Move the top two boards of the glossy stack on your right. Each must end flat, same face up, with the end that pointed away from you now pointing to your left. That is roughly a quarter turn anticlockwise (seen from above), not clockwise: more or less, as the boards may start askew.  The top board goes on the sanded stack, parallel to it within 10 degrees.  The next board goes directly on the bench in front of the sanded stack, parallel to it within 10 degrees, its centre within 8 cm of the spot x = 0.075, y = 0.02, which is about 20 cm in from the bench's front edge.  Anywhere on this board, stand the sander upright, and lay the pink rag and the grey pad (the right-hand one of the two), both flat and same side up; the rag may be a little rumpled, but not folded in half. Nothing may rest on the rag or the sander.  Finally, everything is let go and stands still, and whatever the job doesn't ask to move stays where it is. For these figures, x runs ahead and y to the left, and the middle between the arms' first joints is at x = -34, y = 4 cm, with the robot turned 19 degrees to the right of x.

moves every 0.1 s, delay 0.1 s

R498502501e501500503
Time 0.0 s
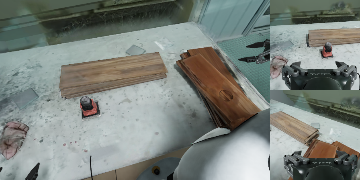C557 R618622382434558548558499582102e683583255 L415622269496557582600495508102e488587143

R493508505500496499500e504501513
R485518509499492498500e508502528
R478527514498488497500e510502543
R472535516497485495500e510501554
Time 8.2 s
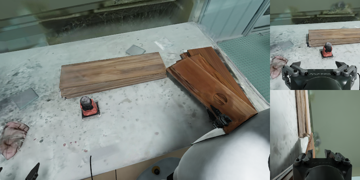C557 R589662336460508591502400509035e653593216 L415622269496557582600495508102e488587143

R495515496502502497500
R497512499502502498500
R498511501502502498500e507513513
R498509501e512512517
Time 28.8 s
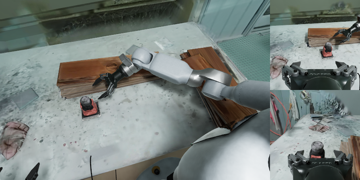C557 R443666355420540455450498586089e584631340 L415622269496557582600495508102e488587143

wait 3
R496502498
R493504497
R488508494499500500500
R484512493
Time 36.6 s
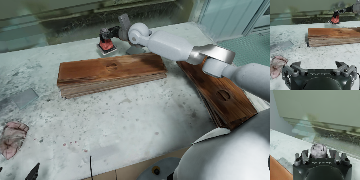C557 R454641451432538562568500574063e581612355 L415622269496557582600495508102e488587143

R533505534500515497490e496495502
R520502520501509498490e498496502
R508499509501504499490e499497501
R502498504
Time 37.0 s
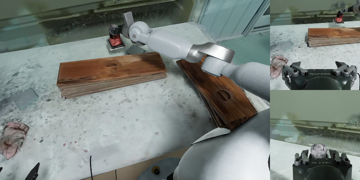C557 R466643462445541573580500560063e580610355 L415622269496557582600495508102e488587143

R502499502
R503499503502500498490
R503499503502500498490
R504499503502500498490
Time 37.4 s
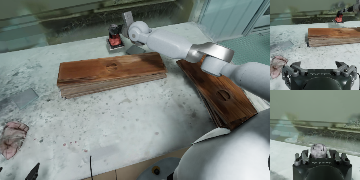C557 R465643462446541573580500559063e580610355 L415622269496557582600495508102e488587143

R503499503
R502499502
hold
hold
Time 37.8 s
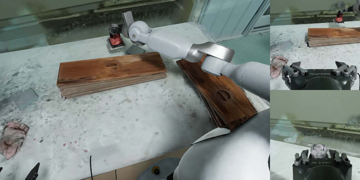C557 R466642462446540574580499559063e580610356 L415622269496557582600495508102e488587143

hold
R500509500
R500518500
R501531500
R500541498
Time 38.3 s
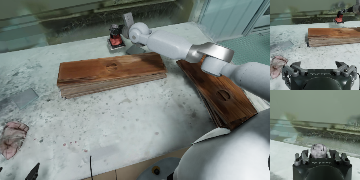C557 R466645463446539574580498559063e579610355 L415622269496557582600495508102e488587143

R500534497
R501533498e496502497
R500533499e493502497
R500530499
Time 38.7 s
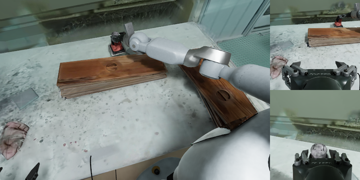C557 R466658463446540574580499559063e578613353 L415622269496557582600495508102e488587143

R501527499
R500525499
R500524498
R501521498
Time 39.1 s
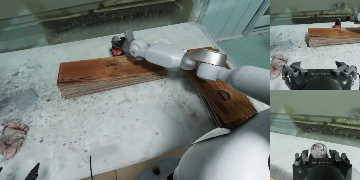C557 R466667463446540574580498559063e574614352 L415622269496557582600495508102e488587143

R501515499
R500512499
R499511498
R499511497
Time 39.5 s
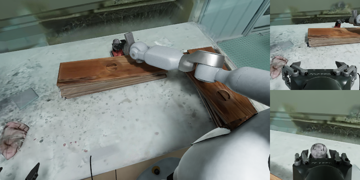C557 R466672463446540574581498559063e572614350 L415622269496557582600495508102e488587143

R500510498e498497501
R500510498e498497501
R501506500
R501503502
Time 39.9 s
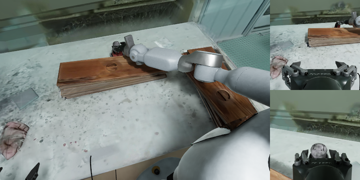C557 R466675462446540574580498559063e571614350 L415622269496557582600495508102e488587143

R500505500
R499505499
R500504498
R500504498
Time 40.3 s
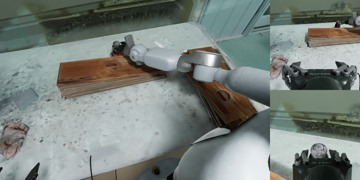C557 R466675463446540574581498559063e570613350 L415622269496557582600495508102e488587143

R500504498
R500504498
R500504498
R500504498
R500504498
R500503498
R500503499
R500503499
R500503499
R500502499
R500502499
R500502499
R500502499
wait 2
R506500501
R511499504
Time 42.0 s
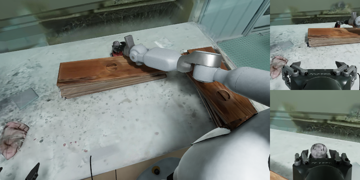C557 R466675463446540574580498559063e571614350 L415622269496557582600495508102e488587143

R521499506500499500490
R531499509501498500490
R538499512
R539499513501500499490
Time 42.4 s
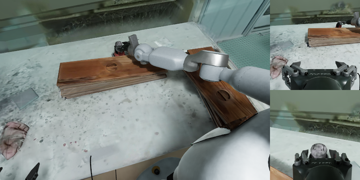C557 R472675463443540572578499563063e579615352 L415622269496557582600495508102e488587143

R536499511
R535499511
R536499512
R537499513
